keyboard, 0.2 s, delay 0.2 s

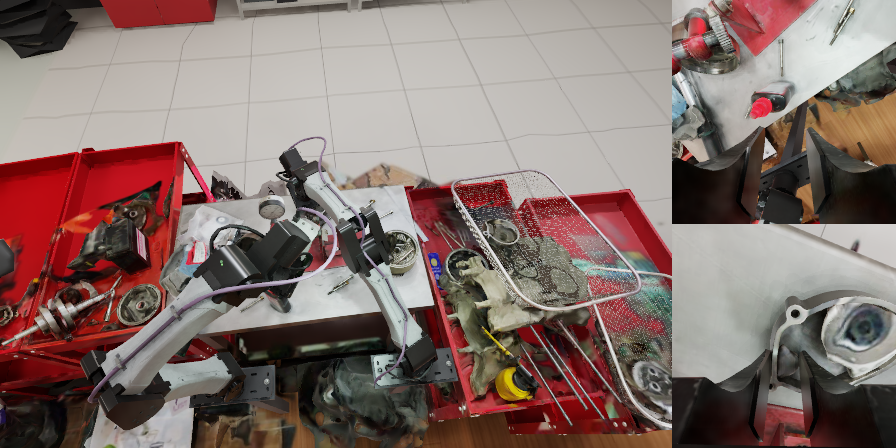R -113 941 617, -14 92 36, 92 -2 40, 25. L -133 724 300, 15 84 52, 85 15 -50, 37. Camera 974, -2 86 51, 100 3 0

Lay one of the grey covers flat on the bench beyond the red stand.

R> f1 x25 L> x1
